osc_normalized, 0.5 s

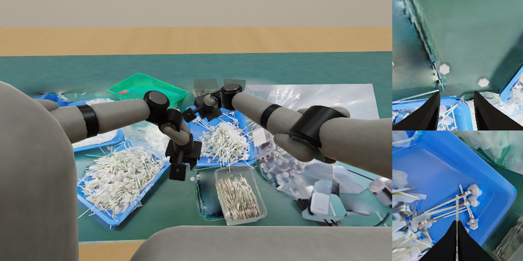R 668 33 83, 36 20 -91, 75 52 41, 1. L 423 96 83, -5 -2 -100, 13 99 -2, 36. Base. Camera 64 61 621, 70 0 -72, 0 -100 0

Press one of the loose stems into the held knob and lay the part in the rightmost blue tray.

[-0.012, 0.016, -0.013, 0.006, 0.002, 0.022, 1.00, -0.006, -0.100, -0.064, 0.008, -0.037, -0.053, 0.19, 0.000, 0.000, 0.000]
